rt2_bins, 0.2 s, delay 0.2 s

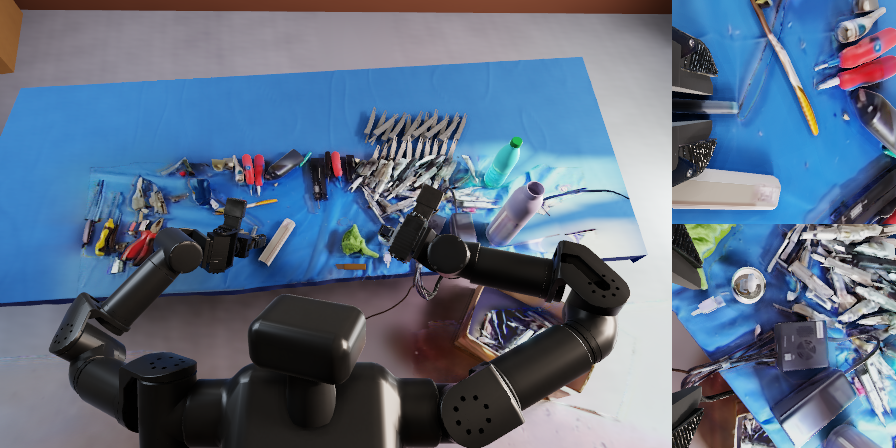R 410 -226 135, 32 -19 -93, -50 -87 0, 82. L 494 209 13, 55 -15 -82, -26 -97 0, 24. Camera -39 -32 1178, 44 0 -90, 0 -100 0

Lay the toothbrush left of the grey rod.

0 128 128 128 128 128 128 1 126 128 136 128 128 128 177
